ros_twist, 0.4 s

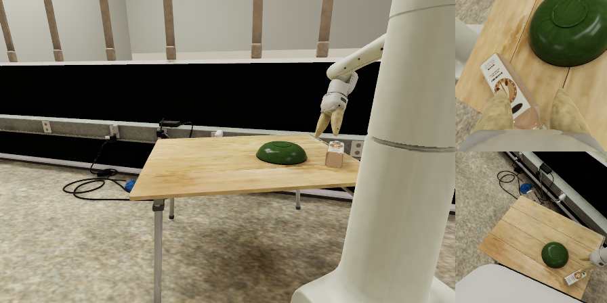R 468 -162 88, -36 46 -81, 93 23 -28, 80. Camera -353 469 332, 91 -26 -31, -27 -96 0

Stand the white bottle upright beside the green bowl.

twist: {linear: {x: -0.038, y: -0.058, z: 0.017}, angular: {x: -0.10, y: -0.59, z: 0.99}}
gripper: {position: 0.080}
